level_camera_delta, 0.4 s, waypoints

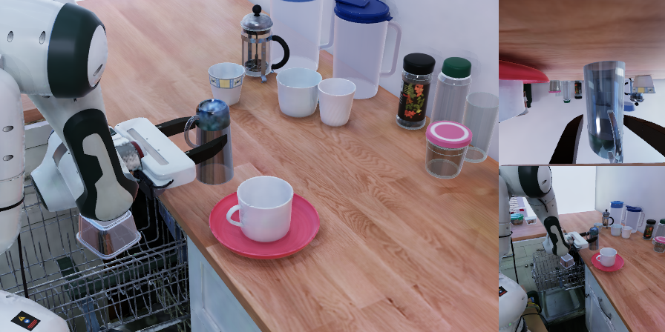R -75 696 1160, 83 -2 56, -56 -1 83, 77. Camera 798, 0 55 83, 100 0 0

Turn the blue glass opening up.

R505511505497500502501
